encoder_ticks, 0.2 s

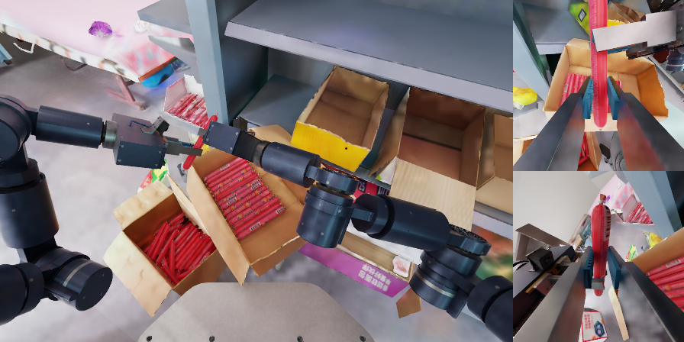R joints 143 -99 18 89 5 -48 -83, 545 109 677, 59 76 -27, 34 -54 -77, 16. L joints -118 -100 107 -123 -41 105 0, 522 138 652, 28 -78 -55, -80 -51 31, 16. Torso joints 170. Base. Camera 154 -1 1063, 60 0 -80, 0 -100 0
3678,917,2252,3057,2108,1506,1107,16,705,908,3270,651,1580,3239,2044,16,170,0,0,2048

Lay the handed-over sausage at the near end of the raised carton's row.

3676,915,2254,3056,2109,1505,1105,6,703,910,3269,650,1580,3242,2042,0,170,0,0,2048
